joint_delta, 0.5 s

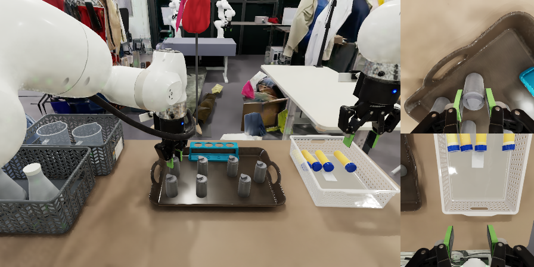R joints 8 -11 -7 -123 -1 113 4, 498 -400 208, -1 1 -100, -1 -100 -1, 54. L joints -45 31 21 -90 -11 120 -76, 609 88 61, 0 0 -100, 82 -57 0, 34. Camera -17 0 532, 86 0 -51, 1 -100 0

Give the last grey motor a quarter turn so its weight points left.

R500500500500500500500499 L441520578512451482036466
